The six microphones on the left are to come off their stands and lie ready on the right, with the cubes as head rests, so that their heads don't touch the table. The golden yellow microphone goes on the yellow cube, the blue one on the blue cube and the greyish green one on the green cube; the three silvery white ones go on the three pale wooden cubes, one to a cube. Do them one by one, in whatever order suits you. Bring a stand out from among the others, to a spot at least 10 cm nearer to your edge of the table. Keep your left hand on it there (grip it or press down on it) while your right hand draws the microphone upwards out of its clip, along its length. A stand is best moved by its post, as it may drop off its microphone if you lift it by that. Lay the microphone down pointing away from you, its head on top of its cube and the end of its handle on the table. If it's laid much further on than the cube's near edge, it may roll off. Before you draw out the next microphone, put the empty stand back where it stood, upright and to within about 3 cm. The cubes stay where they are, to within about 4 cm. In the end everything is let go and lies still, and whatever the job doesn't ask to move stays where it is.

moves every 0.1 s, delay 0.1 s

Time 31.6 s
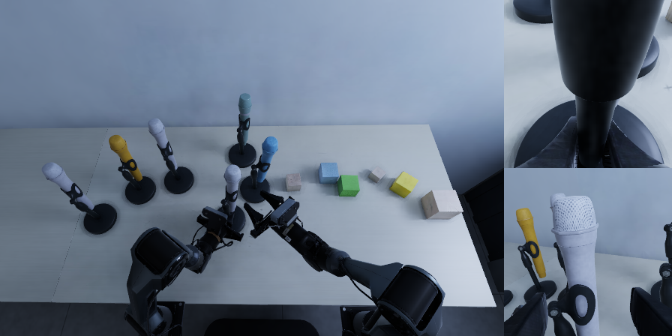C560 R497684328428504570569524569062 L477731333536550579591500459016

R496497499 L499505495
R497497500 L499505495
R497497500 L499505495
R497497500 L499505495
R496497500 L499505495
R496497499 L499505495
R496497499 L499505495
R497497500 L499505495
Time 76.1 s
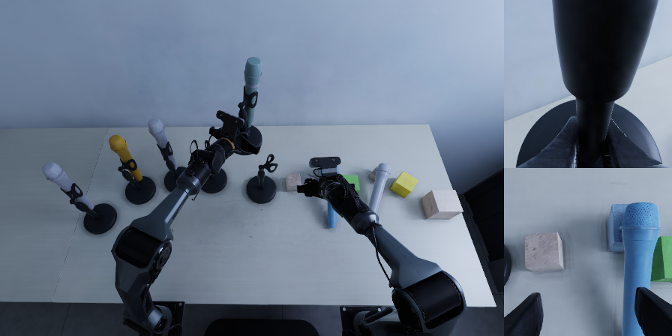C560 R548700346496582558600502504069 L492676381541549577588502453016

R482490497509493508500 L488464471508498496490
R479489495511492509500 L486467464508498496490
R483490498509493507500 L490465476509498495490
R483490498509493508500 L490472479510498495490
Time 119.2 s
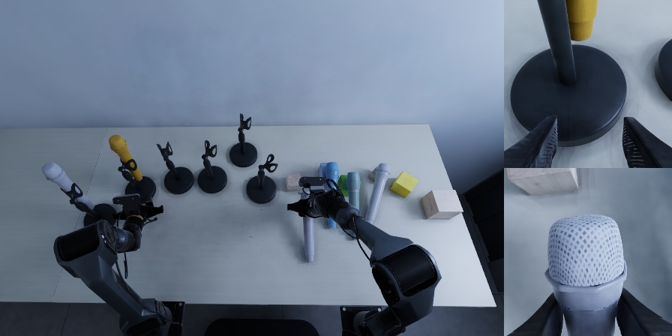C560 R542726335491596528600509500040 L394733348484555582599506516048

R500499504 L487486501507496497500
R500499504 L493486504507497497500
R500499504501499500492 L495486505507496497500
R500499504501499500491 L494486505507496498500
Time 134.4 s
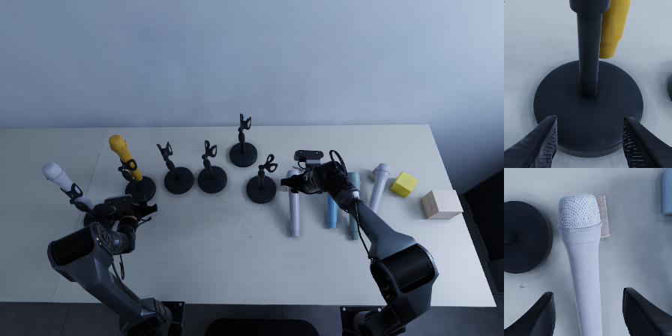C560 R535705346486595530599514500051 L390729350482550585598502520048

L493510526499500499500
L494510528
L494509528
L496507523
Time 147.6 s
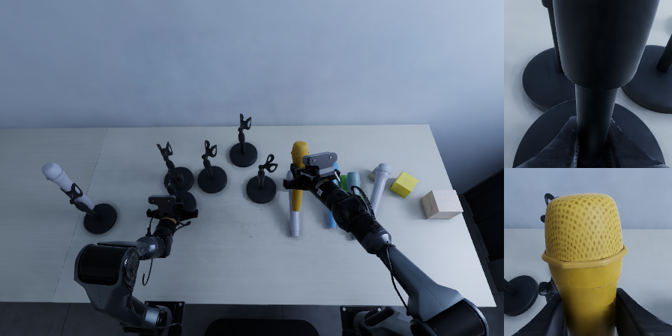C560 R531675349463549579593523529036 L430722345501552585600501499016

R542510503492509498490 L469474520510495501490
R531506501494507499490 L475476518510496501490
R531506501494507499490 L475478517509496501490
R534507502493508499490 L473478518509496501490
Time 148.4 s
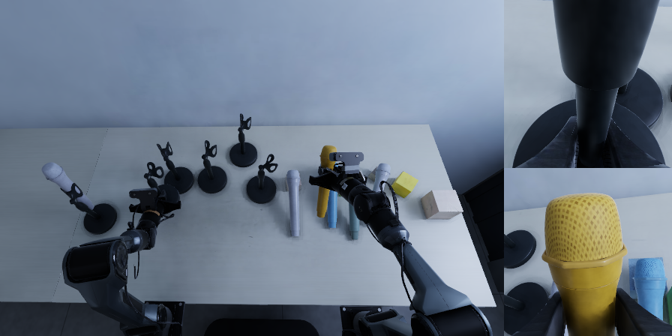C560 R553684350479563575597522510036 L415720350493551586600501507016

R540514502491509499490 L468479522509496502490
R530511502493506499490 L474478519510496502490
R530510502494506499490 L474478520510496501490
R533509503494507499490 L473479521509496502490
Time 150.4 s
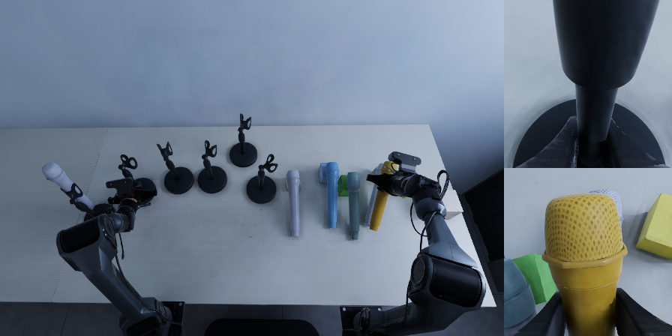C560 R606709350505588547595510471036 L388731363484554582598501519016

R540510502494506499490 L495491508507499502490
R532506500495505499490 L495491507506499502490
R528505500496504499490 L496495505505499502490
R525504500496504499490 L496499503503499501490
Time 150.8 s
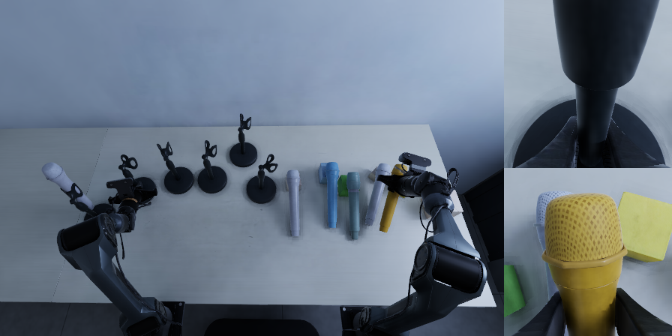C560 R617713349508591541593507465036 L388731364484553583598500519016

R523504501497504499490 L497501502
R522503500497504499490 L497503501
R518501500498504500490 L497504500501499501490
R515499500498503500490 L497503500
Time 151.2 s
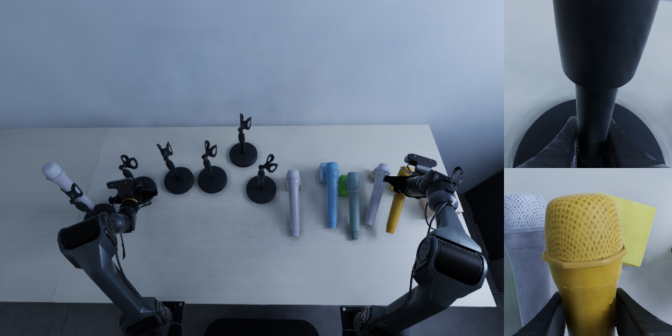C560 R623717349510592537593504463036 L388732364484551585598500519016

R513498500499503500490 L497503499
R512497500499503500490 L497503500
R512497500499503500490 L497503499
R512497500499503500490 L497503499
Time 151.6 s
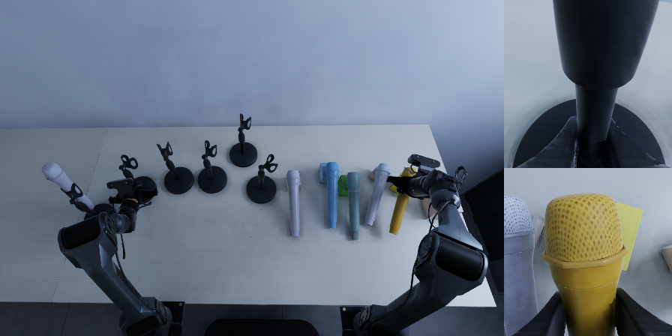C560 R626718349511593535592503462036 L388732364484551585598500519016

R511497500499503500490 L497503499
R508496500 L497503499
R506495500 L497503499
R504494500 L497503499
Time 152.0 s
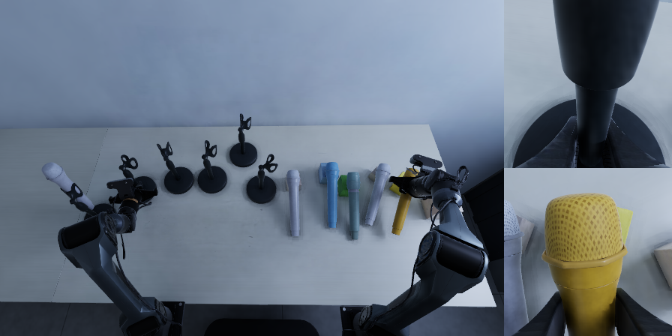C560 R628719349512593534592503461036 L388732364484550585598500519016

R504494500 L498502499
R504494500 L498502499
R504494500 L498502499
R503494501 L499502499
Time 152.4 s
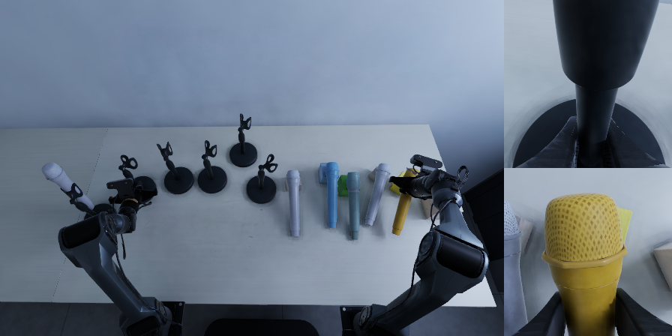C560 R628719349512593534592503461036 L388732365483550585598500519016

R503494501 L499502499
R503495500 L498502499
R502496500 L499502499
R502496500 L499502499
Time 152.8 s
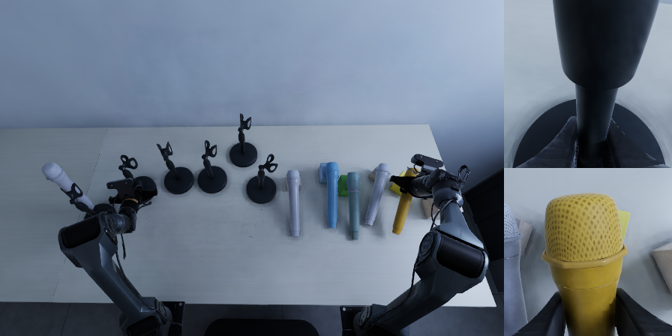C560 R628718349512593534592503460036 L388732365483550585598500519016

R502496500 L499502499
R502496500 L499502499
R502496500 L499502499
R502496500 L499502499
R501497500 L499502499
L499502499
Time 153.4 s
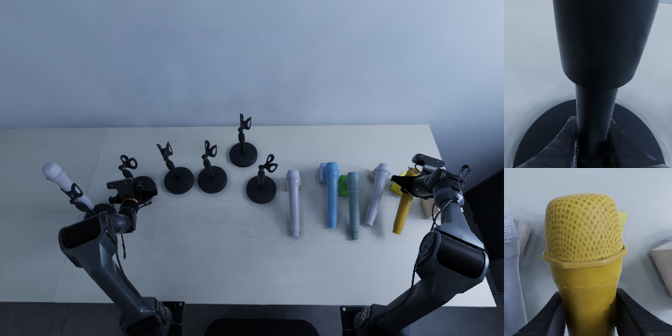C560 R629718349512593533591503460036 L387732365483550585598501520016

L499502499
L499502499
L500502499
R499505498 L500502498499500499517
R498511495500501500490 L500502498499500499517
R497518494 L500501498499500499530
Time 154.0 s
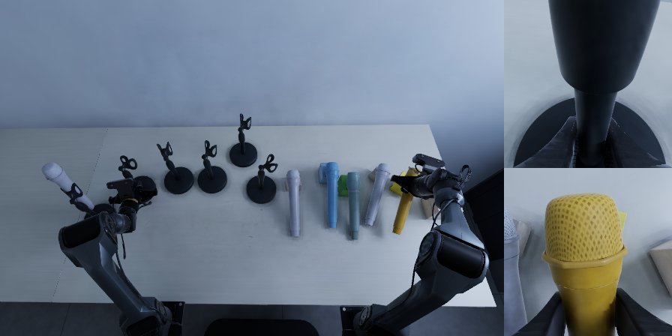C560 R628718349512594533591503459036 L387734363482553583598501520031

R497522493 L501493502503500500518
R498521495 L504488494503500500509
R498519497 L507485485504501500500
R499514499 L506483473504499500500
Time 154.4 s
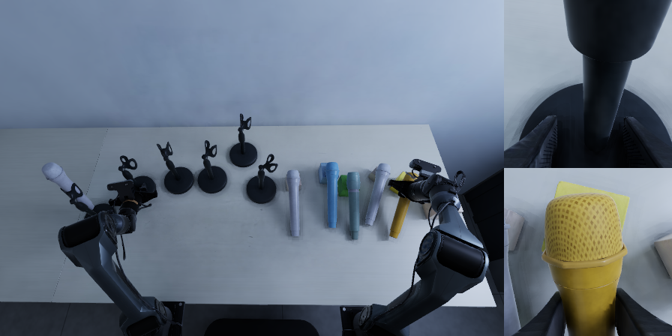C560 R628724347512593533591503458036 L387735361482554582598501521048

R499509499 L502480466504497500500
R498506499500500501514 L493480465505494501500
R498505499500500501509 L484479467506491501500
R498505498500500501507 L484480477507492501500
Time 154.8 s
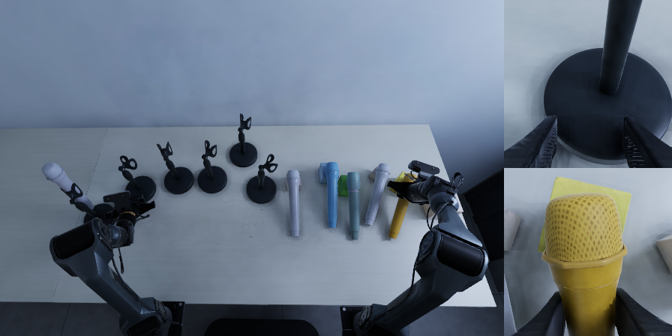C560 R628725347512593533591503458045 L385734348478557579596501526048

R498505498500500501507 L481481477507491501500
R498505499500500501507 L479482475507490502500
R498506499 L480483477507491502500
R498500496 L479483475507490502500
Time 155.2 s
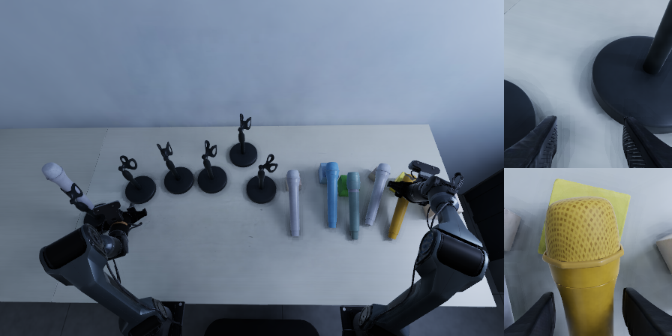C560 R628725347512593534591503458051 L378733339469557576593501537048

R497494494 L477483473507489502500
R497493493 L481483478507490503500
R494483489 L480483476506490503500
R493477485 L479483475506489503500
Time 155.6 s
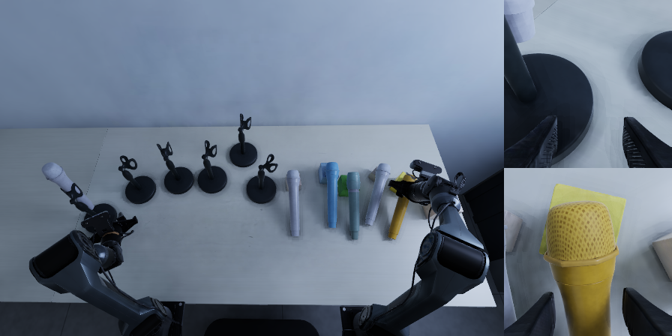C560 R628721346513593535591503458051 L371733330460556572588501547048

R493481486 L483483481506492503500
R494482486 L488484488506494503500
R494484487 L491484493506496503500
R494483488 L493484495506497503500
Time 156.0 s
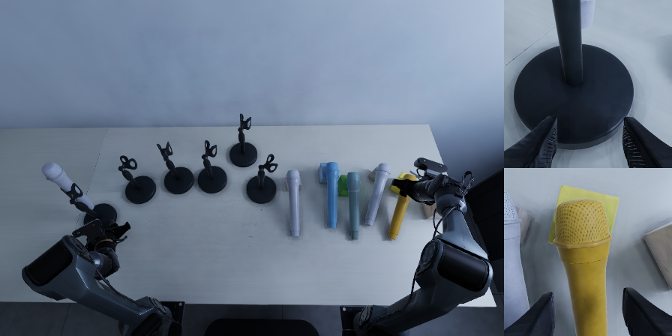C560 R627714343512593535591503458051 L366733323454556569584501555048

R495485489 L494484496506497503500
R496489492 L496484498506498503500
R498490494 L498484501506499503500
R498491495 L498484503506499503500
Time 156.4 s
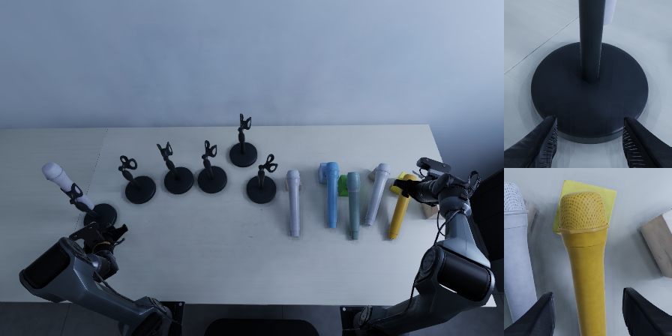C560 R625709341512593534591504458051 L364733321452556567582501557048

R498491495 L499484504506500503500
R498491495 L499484504506500504500
R498491496 L499484504506500503500
R499492496 L500484505506500503500
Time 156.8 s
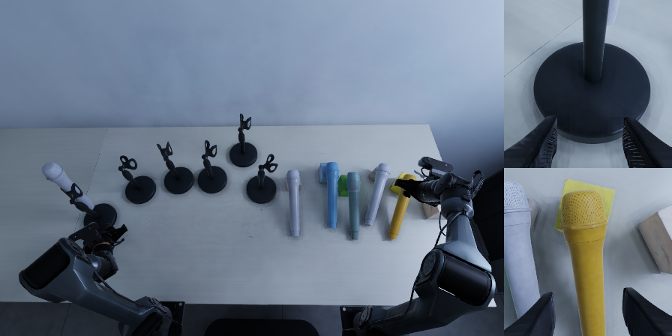C560 R625707340512593534591504458051 L364733321452556568582502557048

R499494497 L500485504506500503500
R499497498 L500485504506500503500
R500499498 L500485505506500503500
L500485504506500503500
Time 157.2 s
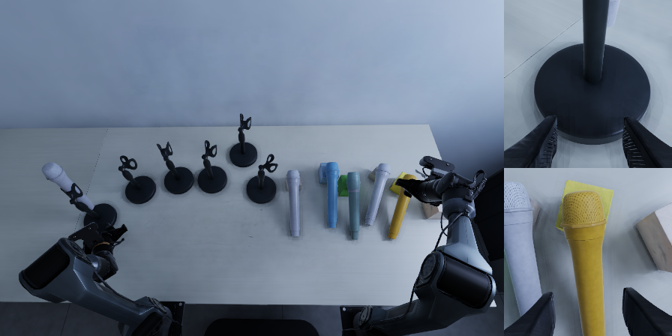C560 R625705339511593534591504458051 L364732321452556568582502557048

L500485504506500503500
L500486504506500503500
L500486504505500503500
L500486504505500503500
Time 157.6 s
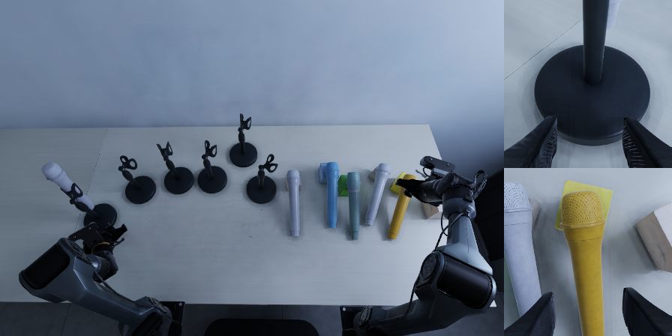C560 R625705339512593534591504458051 L364732321451555568582502557048

L501487504505500502500
L501487504505500502500
L501487504505500502500
L501487504505500502500
L500487504505500502500
L500487504505500502500
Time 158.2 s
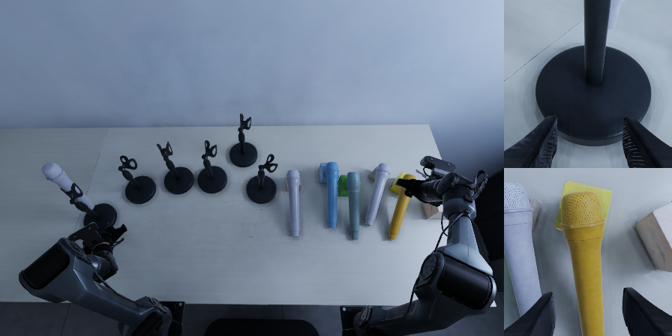C560 R625705339512593534591504458051 L363732321451555568582502557048

L500488503505500502500
L501489503505500502500
L501489504505500502500
L500489504504500502500
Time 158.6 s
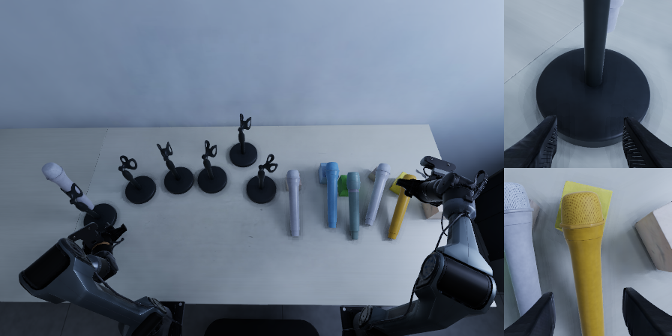C560 R625705339512593534591504458051 L364731321451554568582502557048

L500490503504500502500
L500490503504500501500
L500490503504500501500
L500490503504500501500
L500491503504500501500
L501491504504501501500
L501491504504501501500
L497493510504501502500
L492494516504500502500
L486496524504500502500
L482497530504500502500
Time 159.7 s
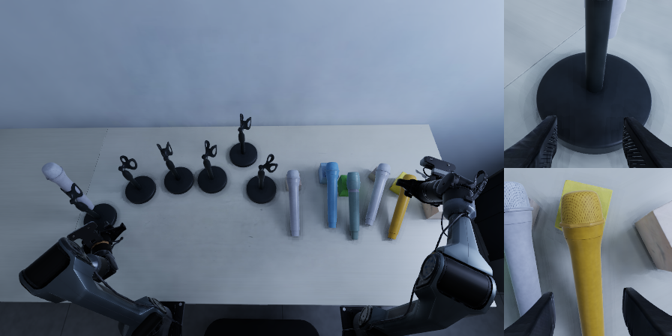C560 R625705339512593534591504458051 L361731324450553569582502558048

L482498531503500501500
L482497530503500500500
L485496525503500500500
L488495521503500500500
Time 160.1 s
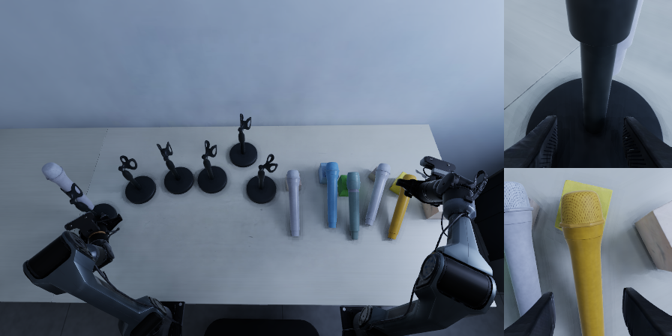C560 R625705339512593534591504458051 L356732332450552569582502558048

L494495515503500500460
L497495510503500500460
L500495507503501500466
L499494506503500500486
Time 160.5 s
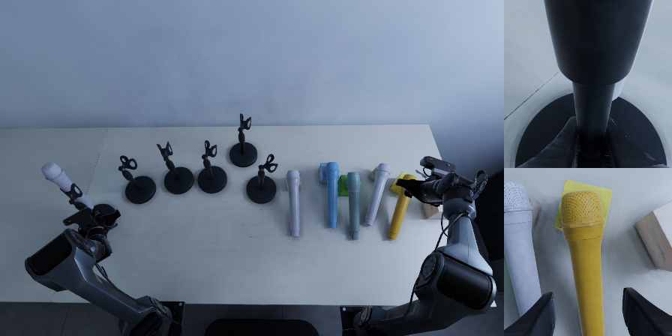C560 R625705339512593534591504458051 L354732334450552569581501559016

L499494506502501501486
L499494505502501501486
L496482509505501504490
L493470512507501506490
L494456514508502508490
L495442515510502509490
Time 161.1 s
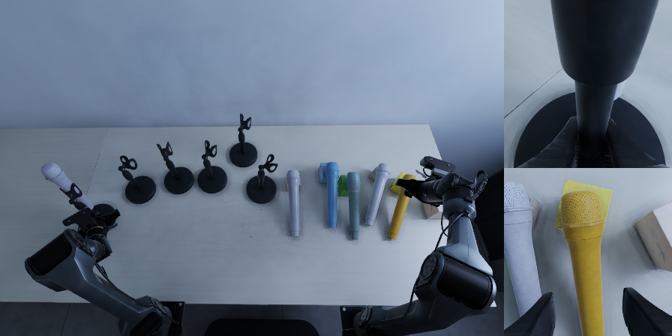C560 R625705339512593534591504458051 L354732334450554568581501559016

L495443517512502510490
L510446518513506510490
L525453517512508508490
L535456515511510507490
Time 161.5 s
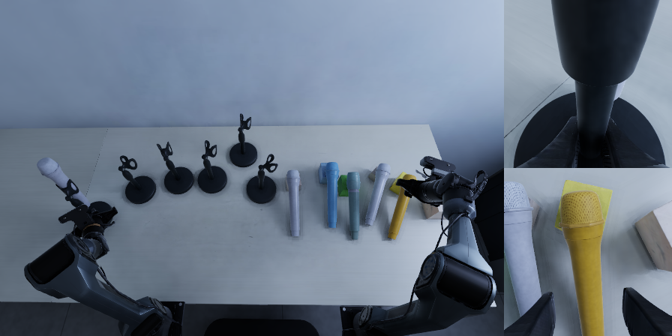C560 R625705339512593534591504458051 L357725334450552569582502557016

L540460515511511507490
L541463515511511506490
L537465516512511506490
L538466516512511506490
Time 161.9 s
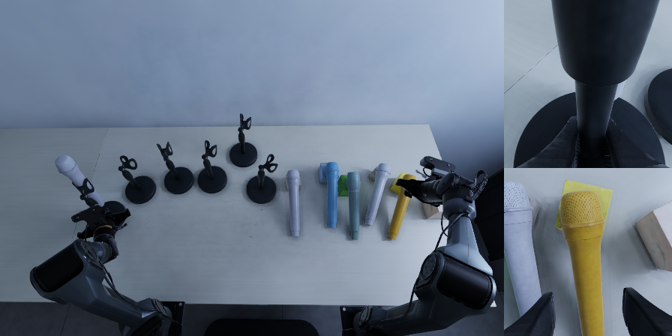C560 R625705339512593534591504458051 L371724334458554573588502548016

L539466515513511506490
L531466515513509506490
R491498498502499500511 L532467515513509506490
R482497495504497500511 L534468514513510506490
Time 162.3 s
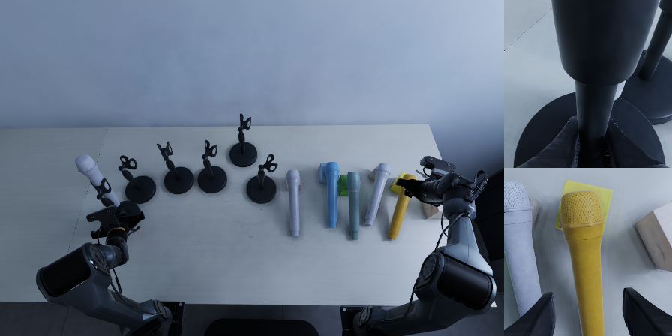C560 R625705338511593534591504458056 L384723334466554577592501539016

R482496496504497500506 L529468514513509506490
R475494498507496501500 L531469513513509505490
R468493497509495501500 L535469513513509504490
R464493496510494501500 L538469512513510504490
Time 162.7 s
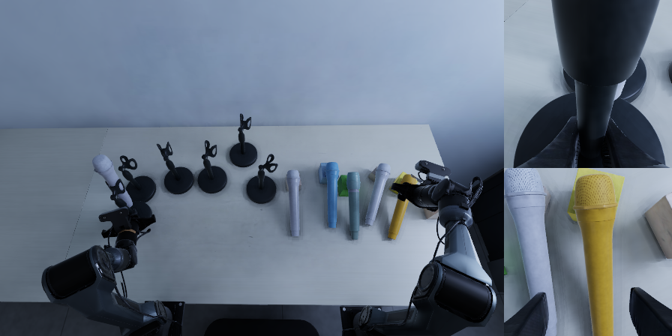C560 R617704335510592538592507461061 L395723333474554580595502530016

R461492495511493501500 L540470511513511504490
R459492494511492501500 L540470511513511503490
R457491493512492501500 L541470511514511502490
R468493497510494501500 L530470512514508502490
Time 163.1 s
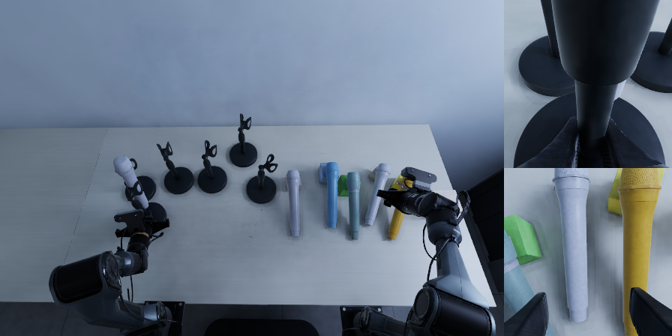C560 R604702332505588548594512469061 L409723332484554583598502518016

R468493496510494501500 L531471511514509502490
R465493495511493501500 L534471511514509501490
R459492492512492502500 L541471510513511501490
R469493495510494502500 L532472510513509501490
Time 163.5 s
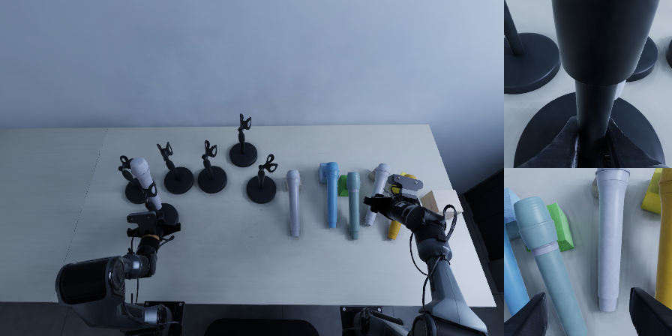C560 R592700329500583557596516477061 L420722330493553584600501508016

R469493494510494502500 L532472509513509500490
R466492492511493502500 L536473508513510499490
R459492490513492502500 L542473507513511499490
R469493493510494502500 L533472509513509499490
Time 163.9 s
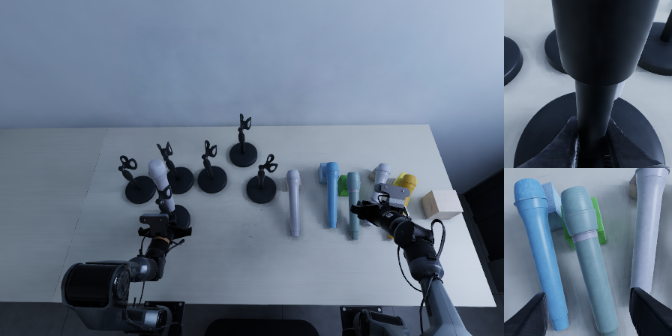C560 R580699326493576564597520487061 L431722328502554584600502497016

R469493493511494502500 L534472508513509498490
R467492491512493503500 L538473506513510497490
R461491488514492504500 L545474504512512497490
R472493493510495504500 L534474506512509497490
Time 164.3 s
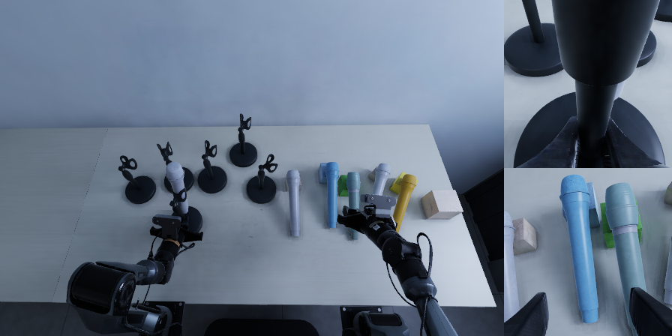C560 R569697322486568572598522499061 L442722326512553584599502485016

R474492493510495504500 L534474505513509496490
R471492491511493505500 L538475502512510496490
R465491488513491505500 L546475499512511495490
R476493492510494504500 L535476502511508495490
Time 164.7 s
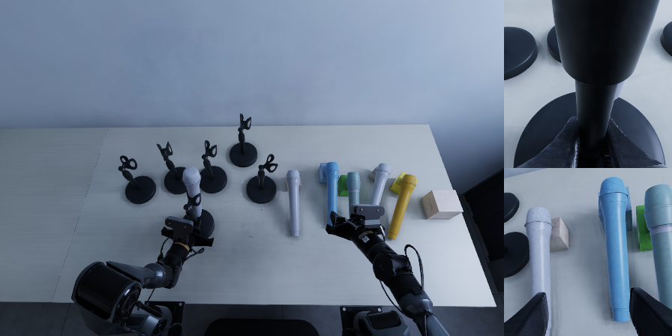C560 R559696318476560577596527509061 L453722323521553582597501474016

R477492492510494504500 L534476501511508495490
R475491490511493504500 L538476500511510495490
R469491487512491505500 L546477498511512494490
R479492492509494504500 L537476502511509494490
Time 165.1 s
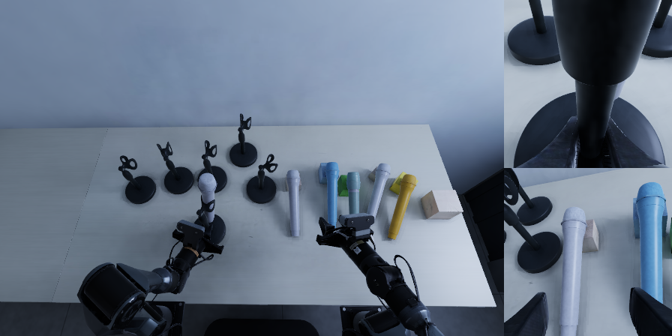C560 R550695315467551580594527522061 L463722318530553579593501464016

R479491492509495505500 L538476502511508493490
R477490490511493505500 L543475501511509493490
R472490486513491505500 L550475498510511493490
R481491491510494504500 L539475501510509493490
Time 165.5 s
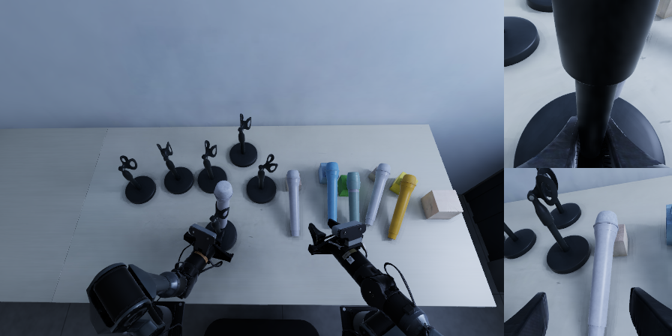C560 R542693311457541581590529533061 L473722314538553576589501454016

R481490491510494504500 L539477499510508492490
R478490488510493505500 L543479496509509492490
R473489484511491506500 L550479493508510492490
R482491490508494505500 L541475499509508491490
